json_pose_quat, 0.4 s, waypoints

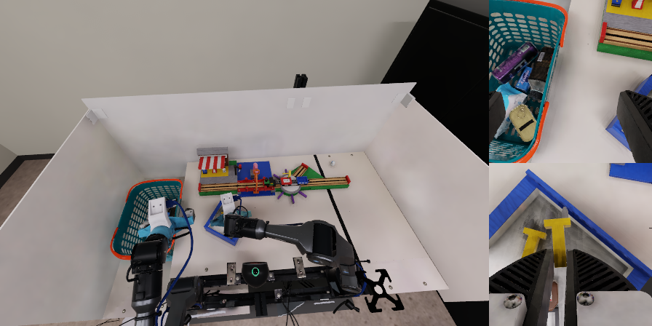R 260 128 80, 50 10 -86, 19 -98 0, 9. L 213 326 225, 70 12 -71, 17 -99 1, 90. Camera -68 77 866, 62 -3 -79, -7 -100 -1
{"right": {"position": [0.260, 0.128, 0.080], "rotation": [0.028, -0.960, -0.094, -0.264], "gripper": 0.009}, "left": {"position": [0.213, 0.326, 0.225], "rotation": [0.030, -0.920, -0.079, -0.382], "gripper": 0.090}}

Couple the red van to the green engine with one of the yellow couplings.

{"right": {"position": [0.259, 0.128, 0.088], "rotation": [0.027, -0.960, -0.092, -0.263], "gripper": 0.000}, "left": {"rotation": [0.030, -0.920, -0.079, -0.383]}}
